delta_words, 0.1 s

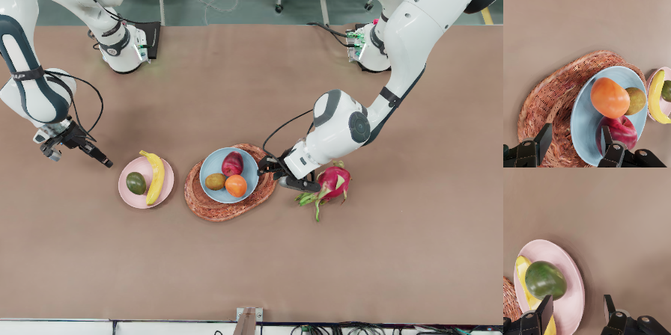R -519 963 376, 43 85 -31, -70 53 47, 57. L 35 882 300, -55 84 -2, -84 -55 1, 54. Camera 1050, -1 94 34, 100 2 0

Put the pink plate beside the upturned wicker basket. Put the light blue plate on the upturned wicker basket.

R left 38 up 91 away 56 tipaway 1 tipright 1 open 28 L right 67 up 81 away 24 tipaway 2 tipright 1 open 31
